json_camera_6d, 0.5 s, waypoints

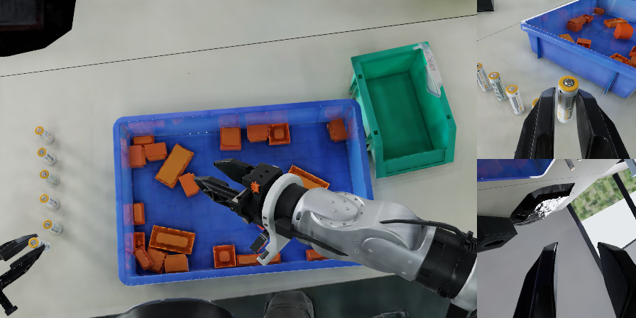R -30 17 728, -78 -30 55, -62 50 -60, 29. L -278 117 834, 73 -54 42, 66 72 -22, 13. Camera 932, 0 -26 -97
{"right": {"position": [-0.030, 0.017, 0.728], "rotation": [0.096, 0.812, 0.576, -0.618, 0.503, -0.605], "gripper": 0.029}, "left": {"position": [-0.278, 0.117, 0.834], "rotation": [0.185, -0.437, -0.880, 0.659, 0.720, -0.219], "gripper": 0.013}}

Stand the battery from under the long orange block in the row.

{"right": {"position": [-0.031, 0.016, 0.728], "rotation": [0.098, 0.814, 0.573, -0.618, 0.501, -0.606], "gripper": 0.030}, "left": {"position": [-0.282, 0.139, 0.884], "rotation": [0.221, -0.446, -0.867, 0.663, 0.721, -0.202], "gripper": 0.000}}
